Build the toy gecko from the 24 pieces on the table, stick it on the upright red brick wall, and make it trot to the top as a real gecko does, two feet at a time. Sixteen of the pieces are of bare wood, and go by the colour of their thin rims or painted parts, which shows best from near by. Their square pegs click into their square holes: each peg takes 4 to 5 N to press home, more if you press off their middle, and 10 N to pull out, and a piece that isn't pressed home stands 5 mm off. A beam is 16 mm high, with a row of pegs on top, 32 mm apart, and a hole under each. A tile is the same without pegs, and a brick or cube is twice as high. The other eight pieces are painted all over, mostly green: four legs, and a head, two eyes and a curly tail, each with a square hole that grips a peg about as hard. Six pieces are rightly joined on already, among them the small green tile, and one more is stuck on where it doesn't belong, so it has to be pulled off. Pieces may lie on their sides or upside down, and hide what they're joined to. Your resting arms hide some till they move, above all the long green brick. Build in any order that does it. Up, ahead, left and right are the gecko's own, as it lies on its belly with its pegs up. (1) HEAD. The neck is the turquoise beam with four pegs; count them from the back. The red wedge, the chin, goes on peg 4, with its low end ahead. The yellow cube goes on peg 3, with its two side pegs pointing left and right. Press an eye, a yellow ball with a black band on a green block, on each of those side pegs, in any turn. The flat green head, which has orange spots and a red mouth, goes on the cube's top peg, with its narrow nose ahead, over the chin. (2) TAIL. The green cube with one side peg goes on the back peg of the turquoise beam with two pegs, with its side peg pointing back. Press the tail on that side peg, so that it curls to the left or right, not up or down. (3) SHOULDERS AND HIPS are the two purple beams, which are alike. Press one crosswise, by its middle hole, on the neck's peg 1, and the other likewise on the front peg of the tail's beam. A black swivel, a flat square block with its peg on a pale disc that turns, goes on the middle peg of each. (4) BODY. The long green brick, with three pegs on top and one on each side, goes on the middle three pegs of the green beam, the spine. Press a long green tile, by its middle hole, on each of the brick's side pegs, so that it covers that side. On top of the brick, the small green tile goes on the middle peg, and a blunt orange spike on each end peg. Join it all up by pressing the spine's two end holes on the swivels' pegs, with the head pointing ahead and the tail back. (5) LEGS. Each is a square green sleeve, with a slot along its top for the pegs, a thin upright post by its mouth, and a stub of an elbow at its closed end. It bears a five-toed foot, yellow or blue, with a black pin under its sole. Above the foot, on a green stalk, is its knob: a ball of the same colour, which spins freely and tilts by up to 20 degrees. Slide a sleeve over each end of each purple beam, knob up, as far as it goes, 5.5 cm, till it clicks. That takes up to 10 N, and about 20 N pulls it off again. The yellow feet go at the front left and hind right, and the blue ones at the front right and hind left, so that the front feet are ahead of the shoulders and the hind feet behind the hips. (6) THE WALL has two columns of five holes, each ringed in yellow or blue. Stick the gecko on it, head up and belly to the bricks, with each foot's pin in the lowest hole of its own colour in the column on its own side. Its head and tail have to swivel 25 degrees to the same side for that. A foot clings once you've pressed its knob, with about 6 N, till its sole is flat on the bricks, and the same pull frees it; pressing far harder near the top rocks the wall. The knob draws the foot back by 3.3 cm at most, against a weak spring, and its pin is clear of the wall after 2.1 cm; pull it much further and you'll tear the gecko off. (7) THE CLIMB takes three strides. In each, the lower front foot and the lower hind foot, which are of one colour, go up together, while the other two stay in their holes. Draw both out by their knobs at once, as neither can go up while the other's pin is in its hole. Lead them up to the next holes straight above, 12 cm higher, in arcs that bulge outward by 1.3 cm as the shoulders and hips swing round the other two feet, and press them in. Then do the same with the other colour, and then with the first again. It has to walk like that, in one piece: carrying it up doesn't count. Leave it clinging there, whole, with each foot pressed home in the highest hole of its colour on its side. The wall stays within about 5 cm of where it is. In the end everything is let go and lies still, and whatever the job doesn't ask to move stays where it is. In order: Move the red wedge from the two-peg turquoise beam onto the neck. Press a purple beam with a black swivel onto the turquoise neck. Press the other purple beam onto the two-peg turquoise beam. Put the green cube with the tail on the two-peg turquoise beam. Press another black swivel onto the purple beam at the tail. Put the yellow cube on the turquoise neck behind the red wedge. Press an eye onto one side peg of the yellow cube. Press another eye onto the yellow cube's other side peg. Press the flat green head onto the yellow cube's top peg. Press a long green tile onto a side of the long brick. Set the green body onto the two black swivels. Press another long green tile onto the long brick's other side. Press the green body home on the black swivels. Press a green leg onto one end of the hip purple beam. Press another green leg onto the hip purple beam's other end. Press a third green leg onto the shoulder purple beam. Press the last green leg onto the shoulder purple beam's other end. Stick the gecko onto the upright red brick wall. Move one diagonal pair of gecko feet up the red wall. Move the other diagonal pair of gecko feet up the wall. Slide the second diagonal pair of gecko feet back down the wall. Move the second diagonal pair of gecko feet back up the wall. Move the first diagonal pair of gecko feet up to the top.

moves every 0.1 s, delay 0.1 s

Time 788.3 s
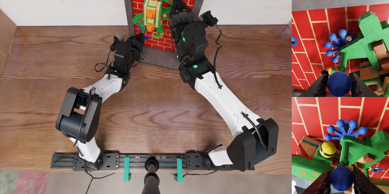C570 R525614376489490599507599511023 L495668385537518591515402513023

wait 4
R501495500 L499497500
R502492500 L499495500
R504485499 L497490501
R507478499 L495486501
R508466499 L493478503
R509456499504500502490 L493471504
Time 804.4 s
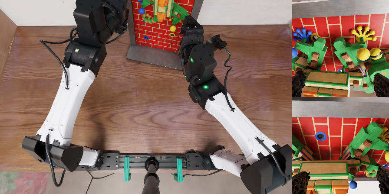C570 R533628362494505600508600495075 L485607372539515591513401511074

R492511499497496499500 L497510502498498502500
R495506499498497500500 L497509502498498502500
R496506499 L497509502498498502500
R496506499 L497509502498498502500
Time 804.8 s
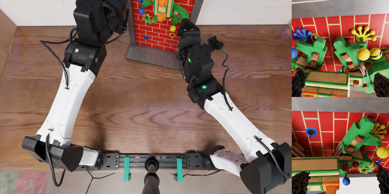C570 R532629363492507599508599494075 L485607372539515591513401511074

R496506499 L497509502498498502500
R496506499 L497509502498498502500
R497505499 L497508502499498502500
R498504499 L497508502
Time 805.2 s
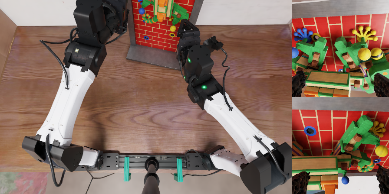C570 R532630362491508599508599493075 L485607372539515591513401511074

R499502500 L498507502
L498508502
L499508502
L499508501
L499508501
L498508501
L498508502
L499508501
L499508501
L499508501
L499508501
L499508501
L499508501
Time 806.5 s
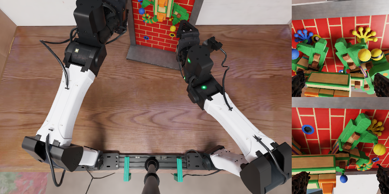C570 R532631362490508599508599493075 L484608373538516591514402511074

L499506501
L499503501
hold
hold
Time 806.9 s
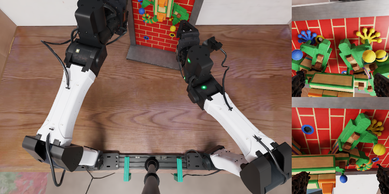C570 R532631362490508599508599492075 L484609373537517591514402512074

hold
hold
hold
hold
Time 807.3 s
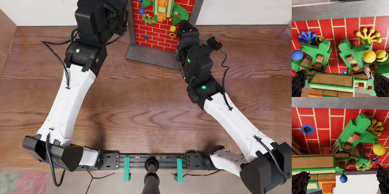C570 R532631362490508599508599492075 L484609373537517591514402512074

done
